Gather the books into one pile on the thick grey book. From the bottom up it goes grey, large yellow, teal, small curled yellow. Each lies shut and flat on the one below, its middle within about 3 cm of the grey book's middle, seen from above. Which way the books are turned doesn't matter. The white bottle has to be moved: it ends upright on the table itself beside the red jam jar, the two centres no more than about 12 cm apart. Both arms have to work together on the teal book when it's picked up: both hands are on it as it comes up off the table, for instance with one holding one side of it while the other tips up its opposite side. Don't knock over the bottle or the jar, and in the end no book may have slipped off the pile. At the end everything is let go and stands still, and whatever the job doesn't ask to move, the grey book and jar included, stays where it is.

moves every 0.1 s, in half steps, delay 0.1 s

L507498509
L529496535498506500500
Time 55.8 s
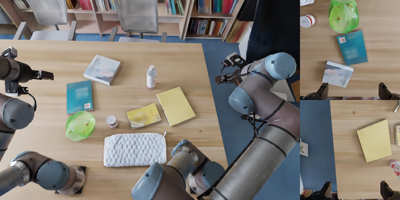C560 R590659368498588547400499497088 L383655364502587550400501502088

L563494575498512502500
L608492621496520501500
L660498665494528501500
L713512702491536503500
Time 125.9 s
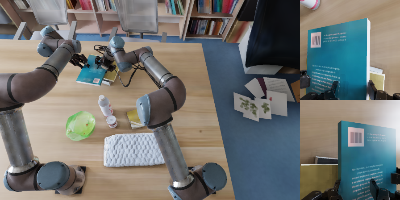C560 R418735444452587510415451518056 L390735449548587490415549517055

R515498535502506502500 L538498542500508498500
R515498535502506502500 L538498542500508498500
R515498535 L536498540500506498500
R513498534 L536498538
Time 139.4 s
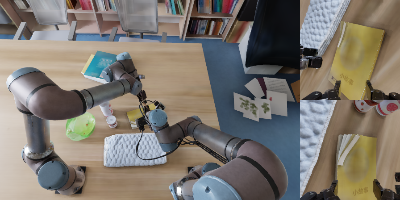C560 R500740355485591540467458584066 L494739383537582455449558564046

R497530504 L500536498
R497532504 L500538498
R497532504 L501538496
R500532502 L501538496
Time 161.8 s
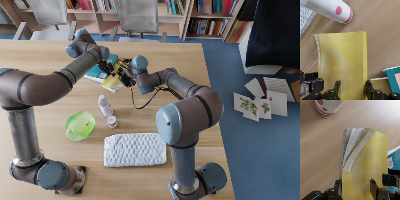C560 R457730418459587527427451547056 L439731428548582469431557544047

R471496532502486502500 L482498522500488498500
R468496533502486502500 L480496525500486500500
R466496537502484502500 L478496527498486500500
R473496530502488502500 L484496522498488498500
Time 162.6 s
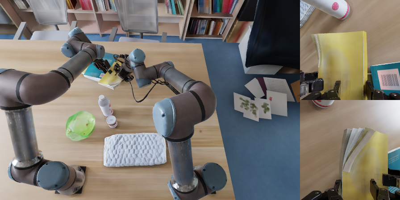C560 R451730425456587522422451540056 L433731434551582474426557537047

R471496528502488502500 L484498522500490498500
R471496528502488502500 L484498522500490498500
R469496529502488502500 L484498524500490498500
R466496533502488500500 L481498527500490498500
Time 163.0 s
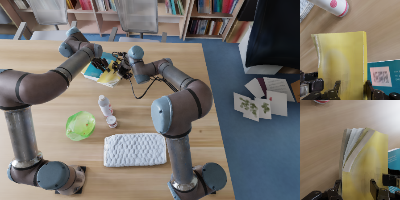C560 R448730429455587520421451536056 L429731437552582477425557533047

R464494535500488500500 L479496529500488498500
R469494528500490500500 L484496522498490498500
R468496525500490502500 L484496524498490498500
R467496527500490502500 L482496523498492498500
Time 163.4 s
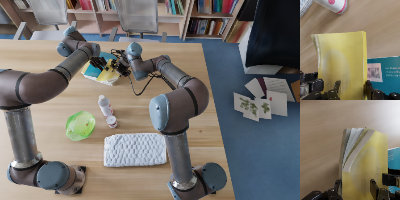C560 R445730433454587518419451532056 L426731440553582479423557530047

R465496529502488502500 L479498527498490498500
R462496533502488502500 L477498529500490498500
R468496523502490502500 L484498522500492498500
R468496525500492502500 L484498524500494498500
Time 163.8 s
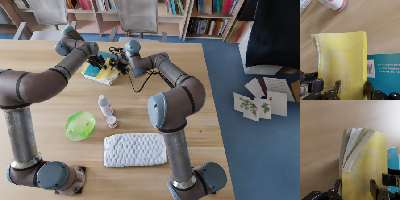C560 R442730437453587516418451529056 L423731443554582481422557527047

R468496525500492502500 L484498526500494498500
R463496529500492502500 L481496529500494498500
R461496530500490502500 L477496531498492500500
R468498523500492500500 L484496524498494500500
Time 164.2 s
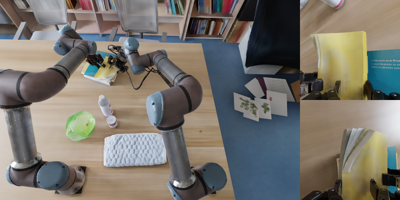C560 R439730441453587515417451527056 L420731446554582483422557525047

R466498523500492500500 L484496524
R466498525500494500500 L482498525500496498500
R463498529502494502500 L479498529500496498500
R461498530502494502500 L477498531500494498500
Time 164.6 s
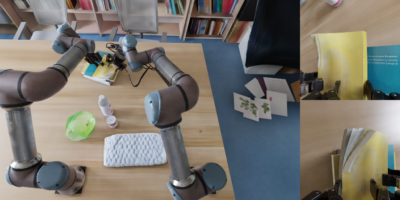C560 R436730445453587513416451524056 L417731450555582484421557522047

R466498523 L484498524
R466496523 L484498526
R466496525 L483498528
R461496526 L481498531
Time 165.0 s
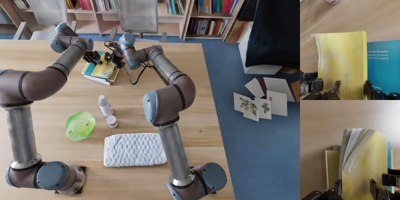C560 R433730448452587513416451523056 L414731452555582485420557521047

R459496528 L479498533
R466498521 L484498526
R466498521 L484498526
R466498521 L486498524
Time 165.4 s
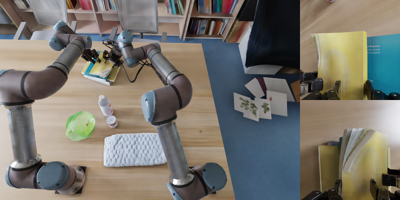C560 R430730452452587513416450523056 L410731457555582486420557520047

R466500521 L486498526
R466500521 L486498524
R469500519 L486500524
R471500518 L489500520
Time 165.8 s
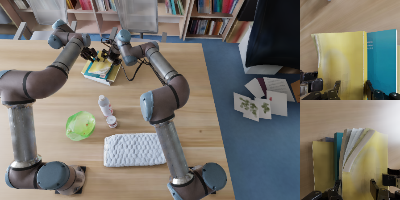C560 R427730455452587513416450523056 L407731460555582486420557520047

R473502514 L493502519
R476506510 L496506515
R476508508 L496508514
R479510507 L498510512
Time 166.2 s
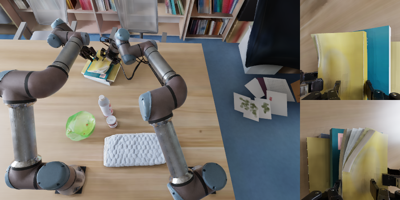C560 R425731457452587513416450523056 L405731462555582486420557520047

R479510505 L498510510
R481508503 L501508508
R481508503 L501508508
R484506501 L503508507
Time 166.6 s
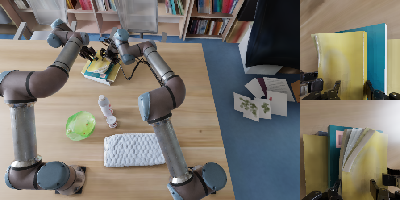C560 R424732459452587513416450523056 L404733463555582486420557520047

R484506501 L503506507
R484506501 L503506507
R484504499 L505504505
R486504500 L505504505
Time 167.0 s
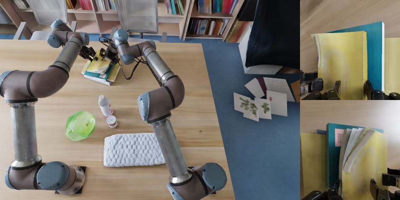C560 R423733460452587513416450523056 L403734464555582486420557520047

R486504500 L505504505
R486502498 L506504503
R486504498 L506504503
R486504496 L508504501
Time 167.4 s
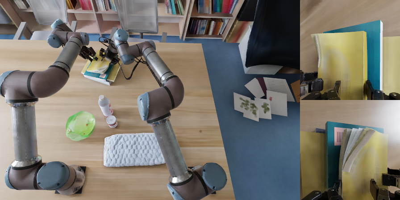C560 R422734460452587513416450523056 L403735465555582486420557520047

R488504496 L508506501
R489504494 L508504499
R489504494 L510504500
R489504494 L510504500
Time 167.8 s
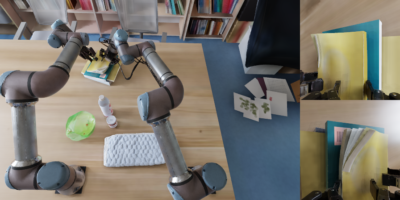C560 R422735461452587513416451523056 L403735465555582486420557520047

R489504494 L508504499
R489504494 L508504499
R489504494 L508504499
R489502494 L510504500
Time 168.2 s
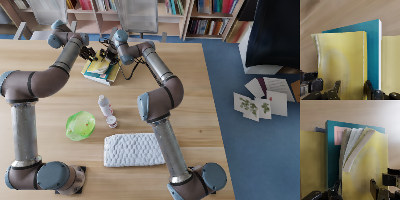C560 R422735461452587513416451523056 L402736465555582486420557520047

R491502494 L510502500
R491500494 L510502500
R491500494 L510500500
R491500494 L510500500
R491498494 L510500500
R491498494 L510498500
R491498494 L510498500
R490502496 L508502499
R492506497 L506504499
R496508497 L502504500
R500508498 L498504500
R507504495 L492502501
R511500494 L488500502
